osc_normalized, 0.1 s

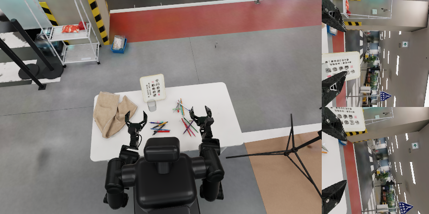R 500 -307 217, 100 3 -1, 3 -99 -16, 95. L 502 142 246, 98 -13 13, -13 -99 3, 95. Camera -156 10 1437, 48 -3 -88, -11 -99 -2

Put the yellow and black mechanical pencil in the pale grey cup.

[-0.020, 0.026, -0.017, -0.007, 0.040, 0.012, -1.00, -0.009, 0.019, -0.014, 0.027, 0.037, -0.040, -1.00]
